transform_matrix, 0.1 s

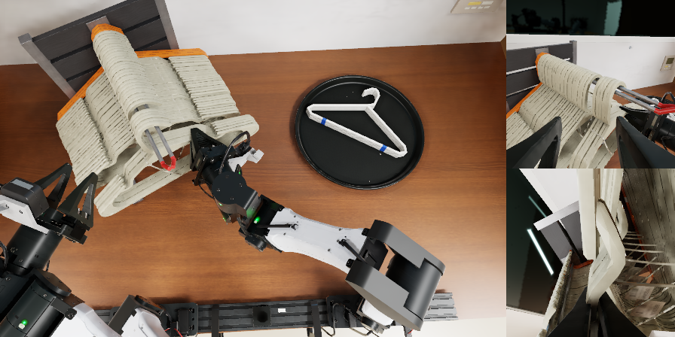R 353 121 265, 90 44 -2, -21 38 -90, 7. L 223 280 395, 92 -39 -6, -39 -92 7, 46. Camera 24 13 900, 36 -1 -93, -5 -100 -1
right matrix: 0.389 -0.208 0.897 0.353 -0.813 0.381 0.441 0.121 -0.433 -0.901 -0.021 0.265; gripper: 0.007
left matrix: 0.088 -0.390 0.917 0.223 0.042 -0.918 -0.394 0.280 0.995 0.074 -0.064 0.395; gripper: 0.046

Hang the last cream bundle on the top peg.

right matrix: 0.394 -0.212 0.894 0.363 -0.811 0.378 0.447 0.126 -0.433 -0.901 -0.023 0.258; gripper: 0.000
left matrix: 0.088 -0.390 0.917 0.223 0.042 -0.918 -0.394 0.280 0.995 0.073 -0.064 0.395
